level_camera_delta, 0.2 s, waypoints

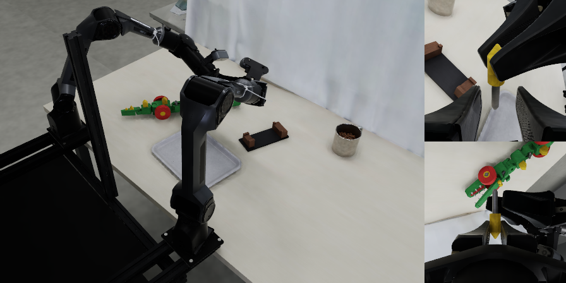R 70 767 1080, -19 53 83, -86 -50 12, 15. L 41 796 1081, 63 44 -64, -45 -46 -77, 35. Camera 967, 0 68 74, 100 0 0

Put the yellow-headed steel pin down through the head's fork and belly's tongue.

R500500500500500500485 L473485517498502502501
